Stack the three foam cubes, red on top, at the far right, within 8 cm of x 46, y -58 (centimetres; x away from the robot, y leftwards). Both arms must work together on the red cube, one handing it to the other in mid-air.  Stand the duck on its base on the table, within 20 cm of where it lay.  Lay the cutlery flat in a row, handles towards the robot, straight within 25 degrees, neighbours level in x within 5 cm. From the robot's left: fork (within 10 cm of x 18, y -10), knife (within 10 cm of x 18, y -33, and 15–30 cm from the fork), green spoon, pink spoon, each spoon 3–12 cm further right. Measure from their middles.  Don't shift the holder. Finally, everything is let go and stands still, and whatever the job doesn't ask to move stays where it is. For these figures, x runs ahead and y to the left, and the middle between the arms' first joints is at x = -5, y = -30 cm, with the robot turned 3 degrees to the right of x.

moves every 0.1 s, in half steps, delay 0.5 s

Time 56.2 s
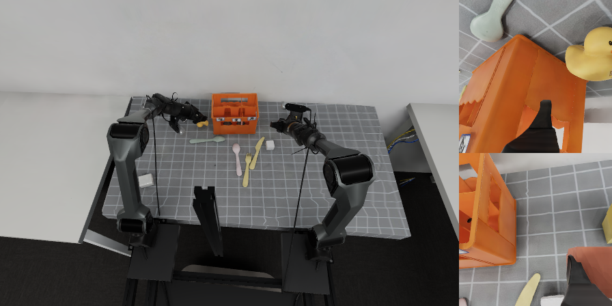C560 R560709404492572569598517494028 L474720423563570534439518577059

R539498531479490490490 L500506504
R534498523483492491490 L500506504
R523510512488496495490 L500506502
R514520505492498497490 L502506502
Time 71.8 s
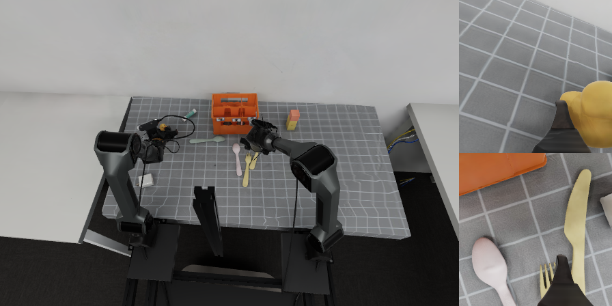C560 R533727382513594533594499465046 L434725409501550587597479511037

L511528515507508507490
L508522517506506505490
L507512515508504505490
L505510514508504503490
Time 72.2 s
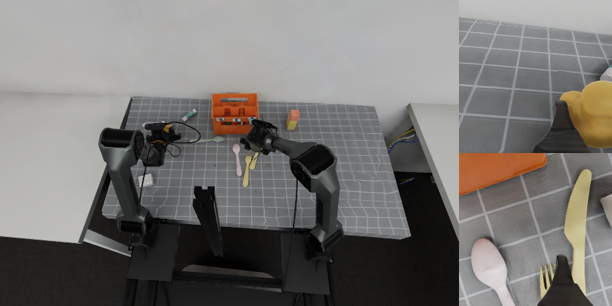C560 R533727382513594533594499465046 L437725411507542591600497494037

L505510514508502501490
L505508512506502501490
L503508512506502501490
L503508512506502501490
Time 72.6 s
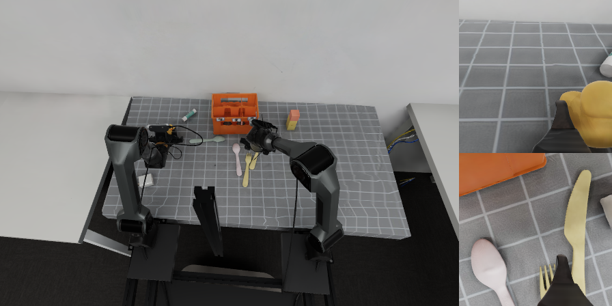C560 R534727382513594533593499464046 L438730412509542590600499491037

L503504510506502501514
L503500508506502501500
L503498506
L502498504506500501492
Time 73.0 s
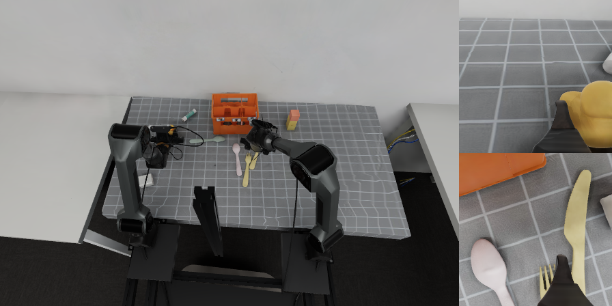C560 R534727382513594533593499464046 L439733413509541591600500490037

L502498504506500501491
L502498504506502501495
L500498504
L502498504
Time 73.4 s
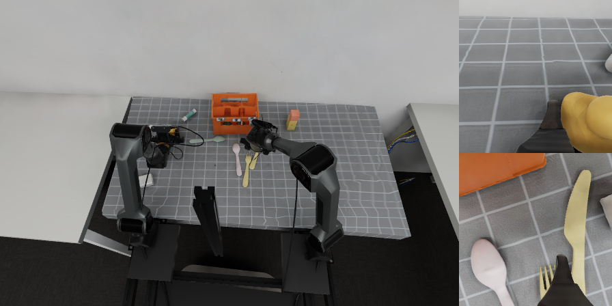C560 R534727382513594533593499464046 L439734414509541591599500490050

L502498504
L502496504504500502536
L502496504504500502536
L502496504504500502522
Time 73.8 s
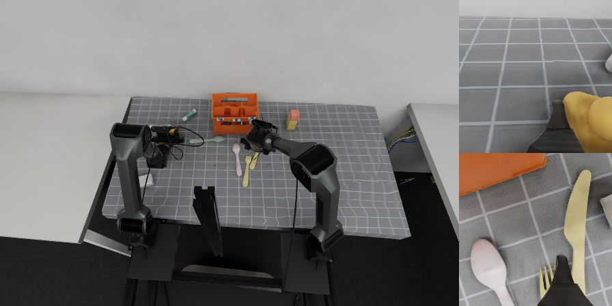C560 R534727382513594533593499464046 L439734414509541591599500490042

L500496504
L500498502
L500498502
L502496504
L500498502
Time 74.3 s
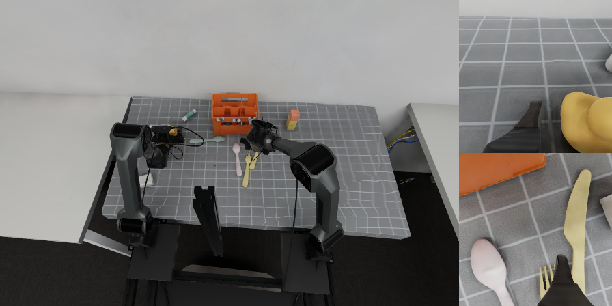C560 R534727382513594533593499464046 L439734414509541591599500490077

L500498502
L500496502
L502498502
L502498502
L500498502
L500496502
L500498502
L500498502
L500496504
L500498502
hold
L500496502
R500514502 L500498502
R500528502 L500498502
R500538502
R500538502500502500500 L500498502
R500530502 L500496502
R500522502 L502498502
R500514502 L502498502
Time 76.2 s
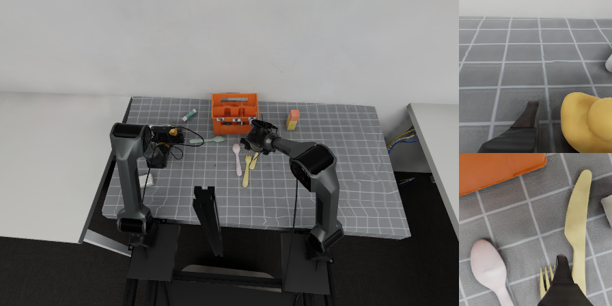C560 R534729382513594533593499465046 L439734414509541591599500490077

R500510502
R500504500500500500460
R500502500500502500460
R502502498500502498470
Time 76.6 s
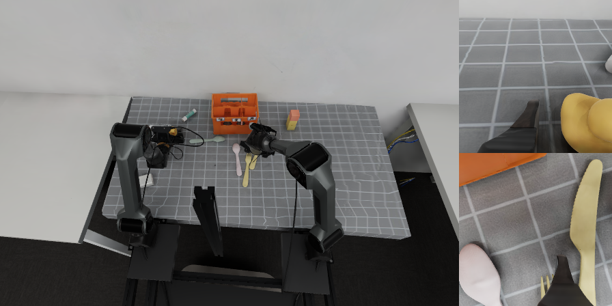C560 R534734382513594533593499464046 L439733414509540591599500490077

R500502498500500500487
R500502498500500498487
R500502498500500498487
R500488498
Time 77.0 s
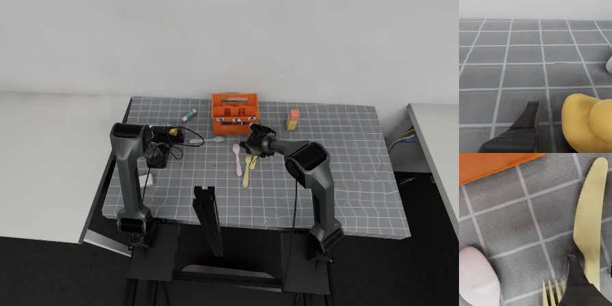C560 R534735383513593533593500464014 L439733415509540591600500490077

R500476496
R498458496
R496438498
R494446501
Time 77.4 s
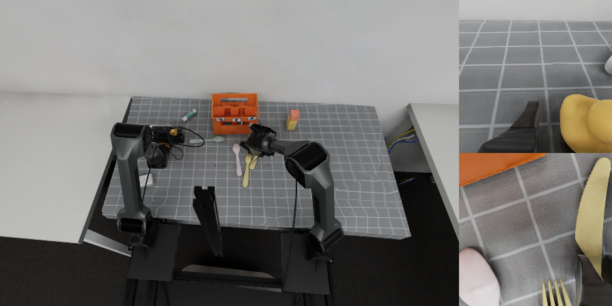C560 R534735383513593533593500463014 L439733415509539592599501490077

R492464501
R494480499
R494484499
R492484499
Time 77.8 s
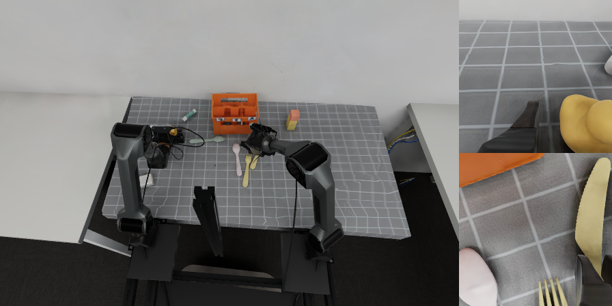C560 R535732383515593533593498463014 L439733415509539592599501490077

R494484499
R492484499
R492484499
R492484499
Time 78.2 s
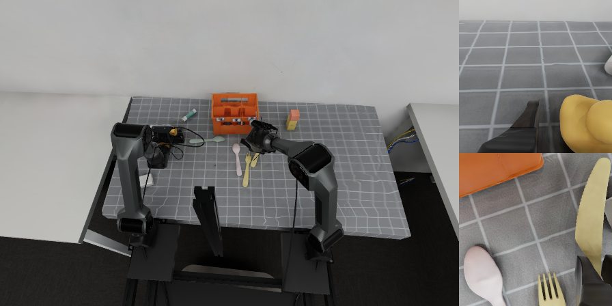C560 R534729383515593533593499463014 L439733415509539592599501490077

R492484499
R492484499
R494486501
R496492502
R498496500
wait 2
R471496486500492502490 L497480488
R444494475498484502490 L496458478
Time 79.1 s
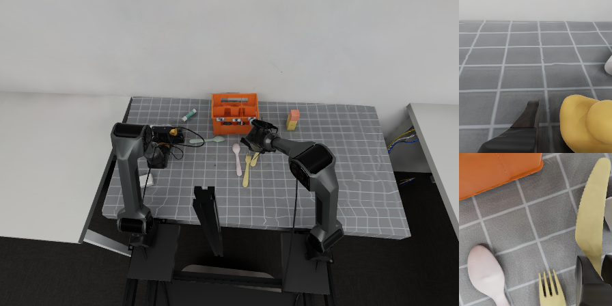C560 R534728383514593533593499463014 L439733415509539592599501490077

R429494468498480500490 L495446470
R424494462500480500490 L487452465490500501500
R426494458500480500490 L477464462480498504500
R430496458500480500490 L473472462474496504500
R432494456500480500490 L466480455468494505500
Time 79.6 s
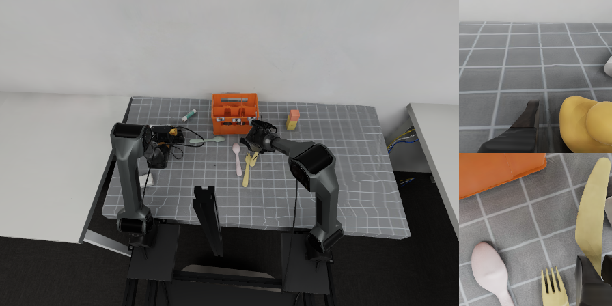C560 R531727381512593534594500466014 L439730414509538592599501490077

R432494454500480500490 L461484447462494505500
R436494453500482500490 L459488443462494505500
R438496451500484500490 L460486431460494505500
R441500449500484500490 L461484421458494504500
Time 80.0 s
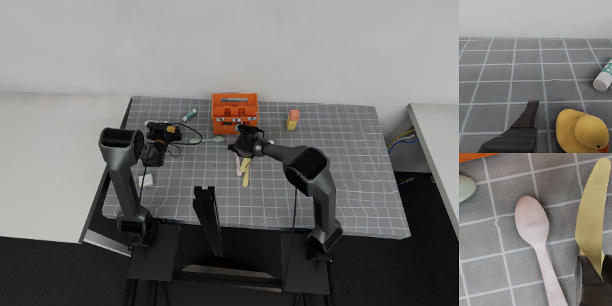C560 R518726374508594534598500478014 L437721410508542590600501491077

R448502452500486500490 L465484421460494503500
R465520469500490500490 L469486414462496501500
R481534486 L474484412464496501500
R491548493 L476480410466496499500
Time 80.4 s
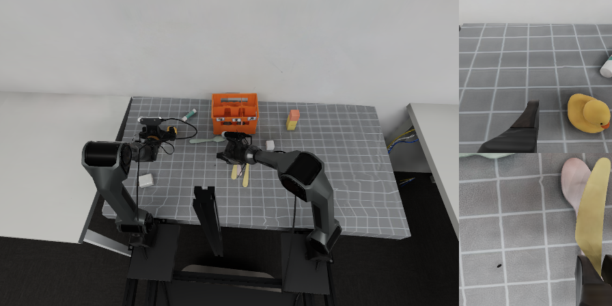C560 R507725367504594535600500490014 L432716403505557582600502493077

R496544498 L482486433474496500500
R500536498 L484486431476498500500
R502530498 L485484423476498500500
R502528500 L486482413474498500500
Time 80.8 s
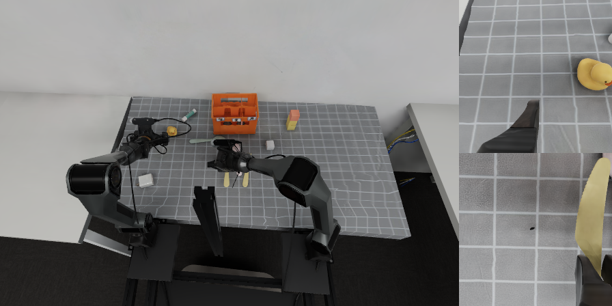C560 R500726360501594535600500497014 L427712390502572569600502494077

R502526500 L490488429478498500500
R502526498 L493492436480498500500
R504524498 L493492444482498500500
R504522498 L494492448484498499500
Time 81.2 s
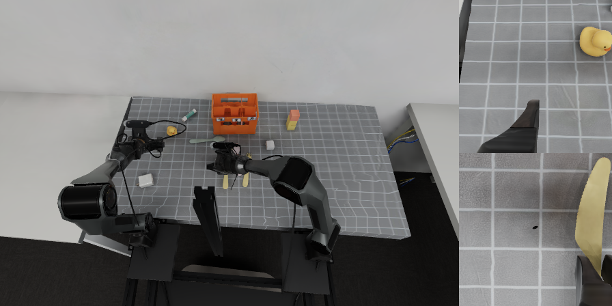C560 R500730360501594535600500496014 L425709379502580560600502495077

R504520498 L492494455486500499500
R504520498 L493494460488500501500
R504520498 L495496466490500501500
R504520498 L497496470492498499500
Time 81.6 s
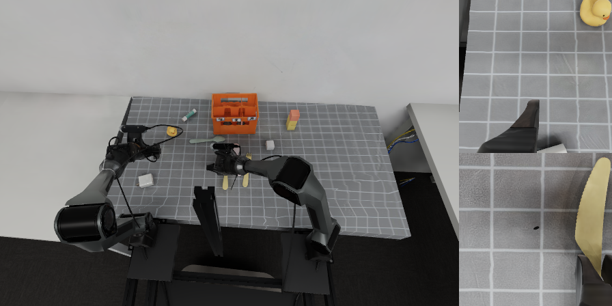C560 R499731360501594535600500496014 L425707369502586551600500495077

R504518498 L496496472492498499500
R504518498 L496496472492498501500
R504520498 L496496472492498499500
R504520498 L496498478494498501500
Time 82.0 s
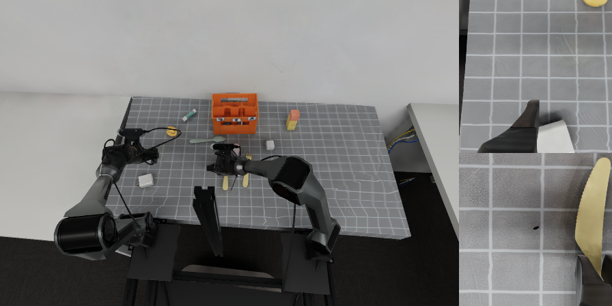C560 R500732360501594535600500496014 L424706363503589546600500494077

R504518498500498498521 L497498484
R504516498500498498521 L497498488
R504516498500498498515 L495500490
R504516500 L495500490
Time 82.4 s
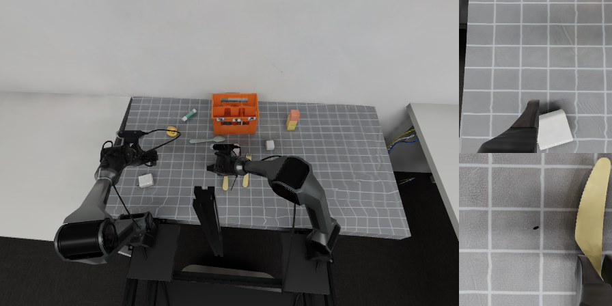C560 R500732360501594535600500496014 L424705360503590544600499495077

R504516500 L495500490
R504516500 L495500490
R504516500 L495500490
R504516498 L495500490
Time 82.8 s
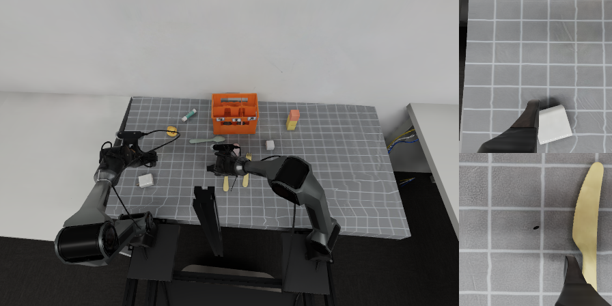C560 R500733360501594535600500496034 L424705360503590544600499495077

R504512498 L495500492
R504508500 L496500494
R502506500 L497500494
R502504500 L497500494
R502504498 L496500494
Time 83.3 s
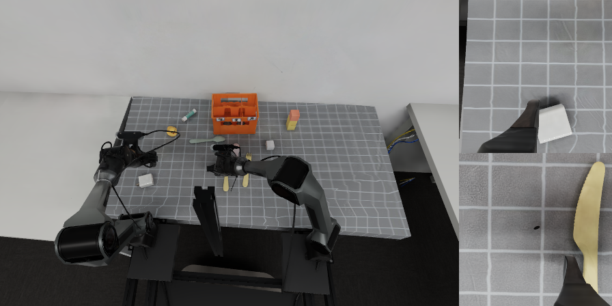C560 R500734360501594535600500497034 L424705359503590543600499495077

R502506500 L496500494
R502506500 L497500494
R502504500 L497500494
R502504500 L497500494
R502504500 L496500494
R502504500 L496500494
R502504500 L497500494
R504478502 L497500494
R504452504 L497500494
R520440524494498497500 L496500494
R530434546488496497500 L496500494
R530450542488498497500 L497500494
R536456543486494499500 L497500494
R536458541484492501500 L497500494
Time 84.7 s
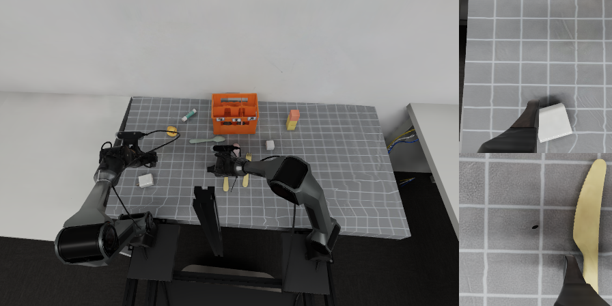C560 R500733360501594535600499498034 L424705359503590543600499495077

R534456543484490503500 L496500494
R523464530488494503500 L497500494
R518480525490494505500 L497500494
R514494521490494505500 L496500494
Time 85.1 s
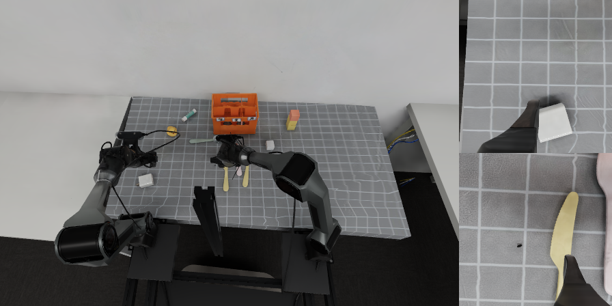C560 R505726367503595530600497500034 L424705359503590543600499495077

R512498517492494505500 L496500494
R507508509494496503500 L497500494
R500512504 L497500494
R496514500 L497500494
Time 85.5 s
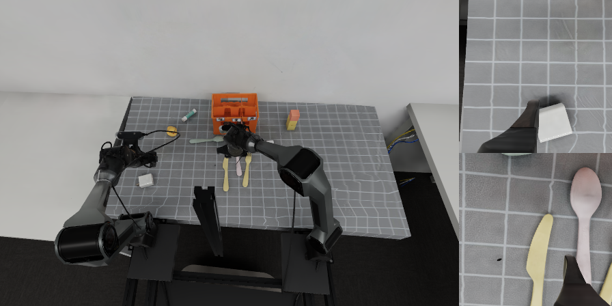C560 R510722373502597523600497504034 L424705359503590543600499495077

R496514500 L496500494
R496516500 L496500494
R496518500 L497500494
R498514500 L497500494
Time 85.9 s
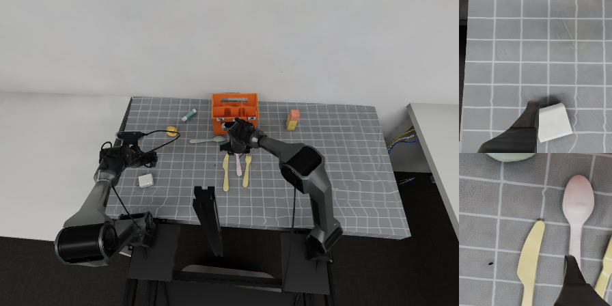C560 R512723375501598520600498507034 L424705359503590543600499495077

R498508500 L497500494
L497500494
L496500494
L496500494
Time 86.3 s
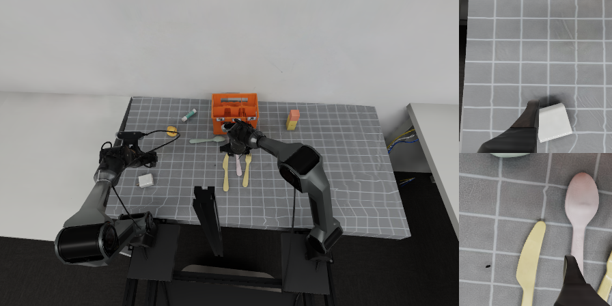C560 R512726375501598520600498507034 L424705359503590543600499495077

L497500494
L497500494
L497500494
L496500494
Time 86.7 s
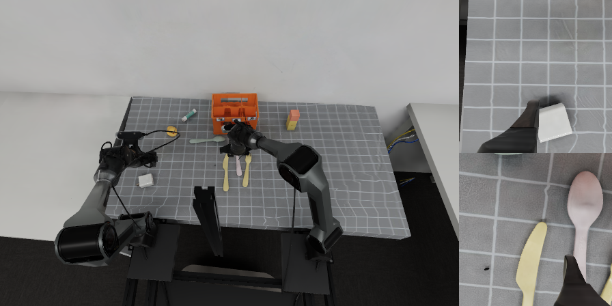C560 R512727375500598520600498507034 L424705359503590543600499495077

L497500494
L497500494
L497500494
L496500494
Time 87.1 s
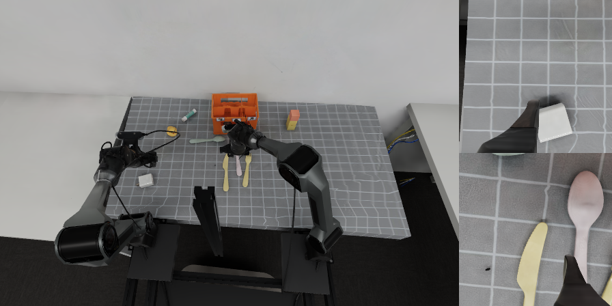C560 R512727375500598519600499507034 L424705359503590543600499495077

L496500494
R500514500 L497500494
R500530502 L497500494
R500538502 L497500494
R500538502 L496500494
R500530504 L496500494
R500522504 L497500494
R501514506 L497500494
R502508504 L497500494
R502502504502502500467 L497500494
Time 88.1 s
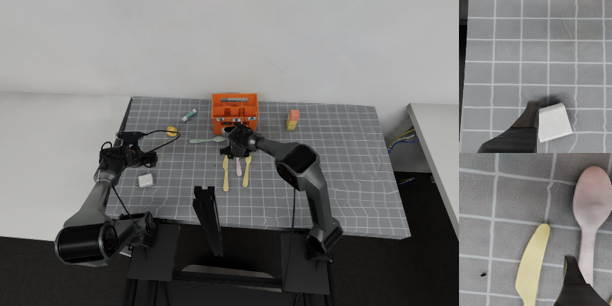C560 R512732375500598518600499507034 L424705359503590543600499495077

R502502504502502500467 L497500494
R504502504502502498482 L496500494
R504502504502502498489 L496500494
R504502502502502498489 L497500494
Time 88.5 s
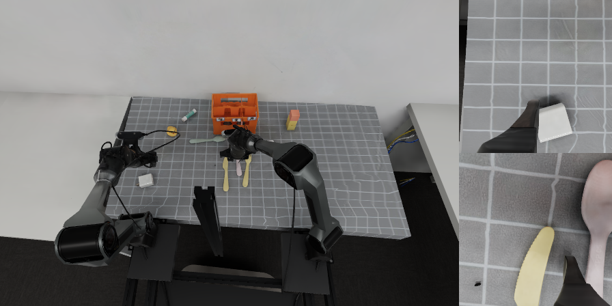C560 R512735375499598518600499508034 L424705359503590543600499495077

R504502502500502498489 L497500494
R504488502 L497500494
R504476502 L496500494
R506458501 L496500494
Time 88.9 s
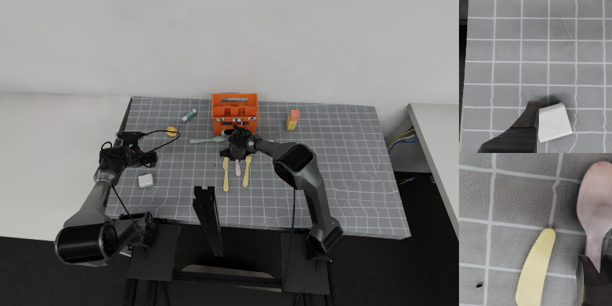C560 R511735375499598518600500507012 L424705359503590543600499495077

R504440504 L497500494
R501444506 L497500494
R497460506 L497500494
R496476504 L497500494
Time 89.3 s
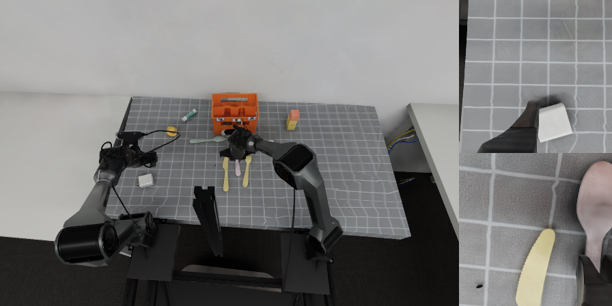C560 R511735375499598518600500506012 L424705359503590543600499495077

R498480502 L496500494
R496480504 L496500494
R496482504 L497500494
R496480504 L497500494
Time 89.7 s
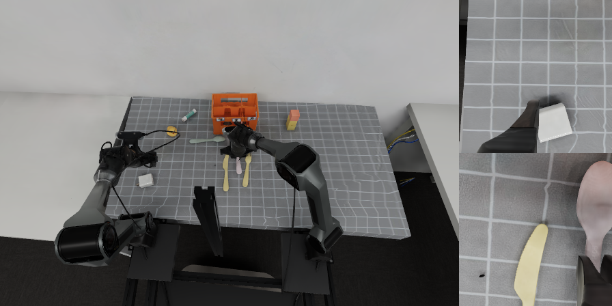C560 R512730375500598518600499506012 L424705359503590543600499495077

R496480504 L497500494
R496482504 L497500494
R496482504 L497500494
R496480504 L497500494
R496480504 L496500494
R496480504 L497500494
R496480504
R496480504
R496484504
R496488502
R498488502
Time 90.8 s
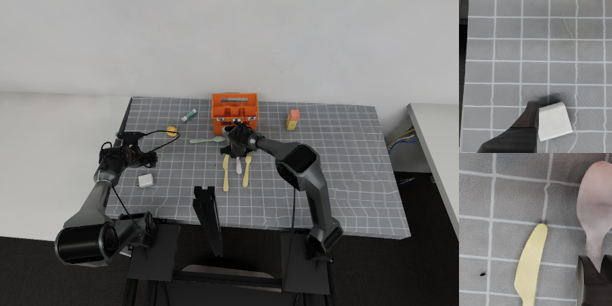C560 R512730375500598518600499506012 L424705359502590543600500495077

R498488502
R496488502
R523482486502502502490
R548478472502506502490
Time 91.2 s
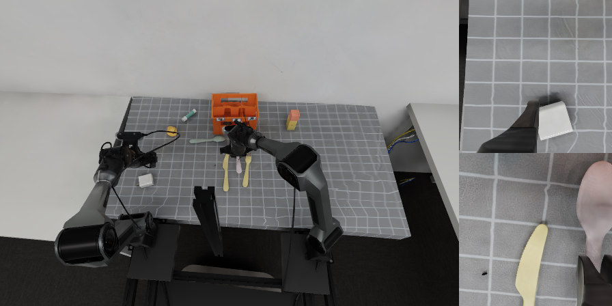C560 R512729375500598518600499506012 L424705358502591542600500495077

R557480465502508500490
R561484463502508500490
R563486458504508502490
R559488463504508502490
R557494461504508502490
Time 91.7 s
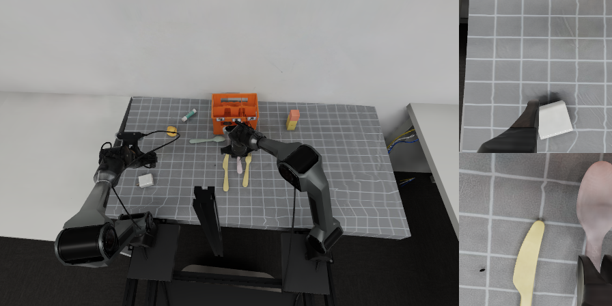C560 R516727373501598518600499505012 L424705358502591542600500496077

R553500463504506500490
R547502468504506500490
R531514481
R516524495
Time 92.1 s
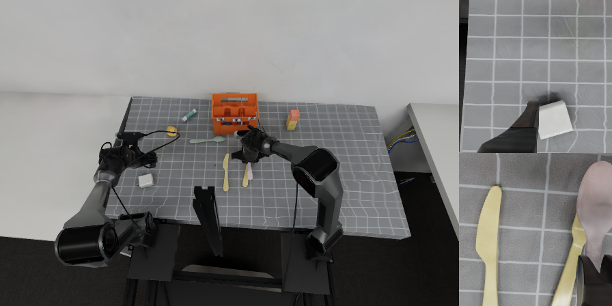C560 R526726365501599517600499501012 L424705358502591542600500496077

R506526501
R504526504
R506524501
R506522499
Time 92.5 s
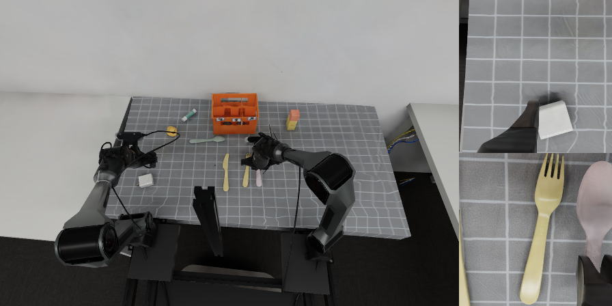C560 R534727358502599517600499497012 L424705358502591542600500496077

R506522499
R504522502
R504522502
R504522502
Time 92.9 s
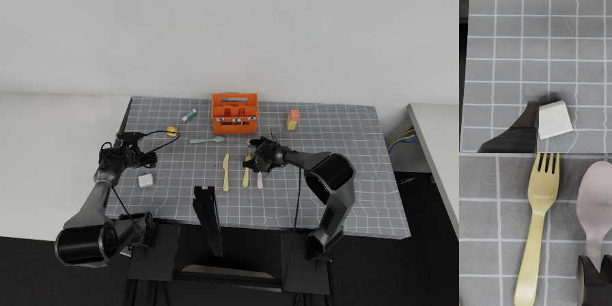C560 R534730358500598519600500497012 L424705358502591542600500496077

R504518500500500498522
R506512499500500498522
R506508499500500498516
R504506500
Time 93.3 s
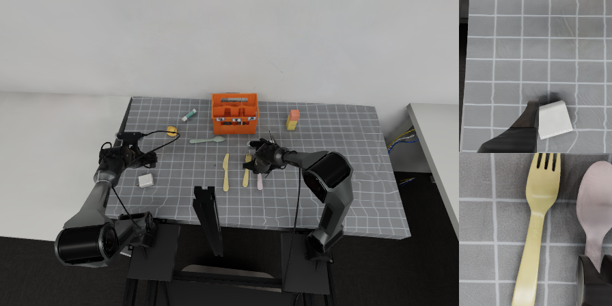C560 R534733358500598519600500497012 L424705358502591542600500496077

R504506500
R504506500
R504506500
R504506500
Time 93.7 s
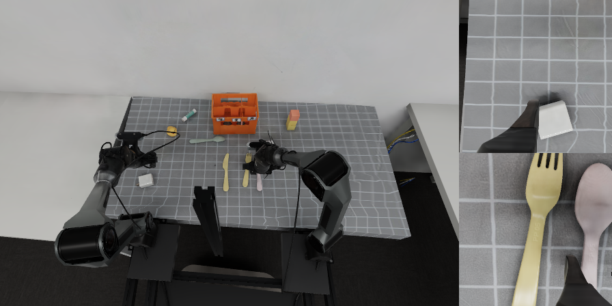C560 R534734359500598519600500497033 L424705358502591542600500496077

R504506500
R504506500
R502504500
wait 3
R506480499 L522496520496502496500
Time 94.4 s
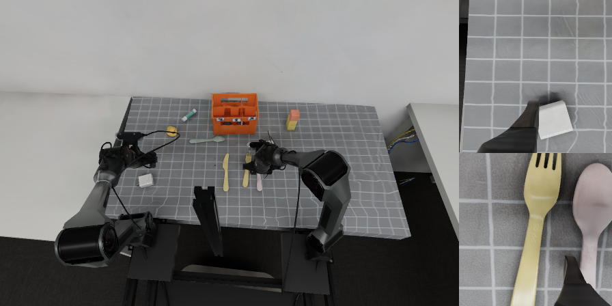C560 R534734359501598519600500497033 L424705358502591542600500496077

R512460501 L545490538491506493500
R516442501 L563486551489506491500
R510450501 L547496536489504493500
R529452506502502504500 L551502530490504495492
R549452512504502506500 L561500533490506497492
R567450512505502508500 L576500538488506495500
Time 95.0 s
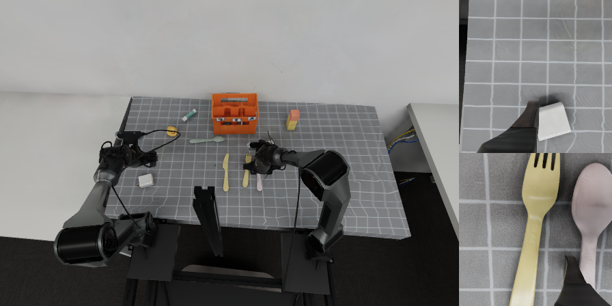C560 R535733359501598519600499497033 L426702361504590543600498495077

R551466504 L555502527490504497500
R552468498502498504500 L556506521490502499500
R560466495504498504500 L564508521488504499500
R572460496506500505500 L576508526488504499500
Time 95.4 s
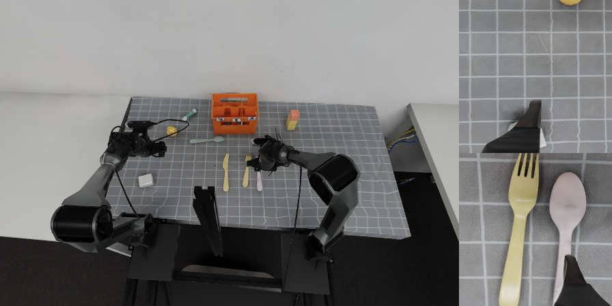C560 R540726360501598520600500496033 L435701368508593537600494492070

R552468496506500505500 L558508517490504499500
R551468492506498503500 L561510513492502501493
R559464489508498503500 L569512510490504501493
R569460486512498503500 L581512513490504501500
